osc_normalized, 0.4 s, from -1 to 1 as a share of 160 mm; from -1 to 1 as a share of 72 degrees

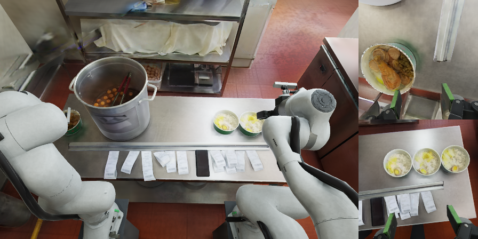R 343 -403 395, 46 -1 -89, 3 -100 3, 87. L 416 654 151, 21 5 -98, -95 -24 -21, 73. Camera -189 -2 1129, 57 -1 -82, 2 -100 2

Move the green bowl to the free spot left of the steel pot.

[0.000, 0.000, 0.000, 0.000, 0.000, 0.000, -0.99, -0.051, -0.011, 0.133, -0.001, -0.005, 0.000, -1.00]
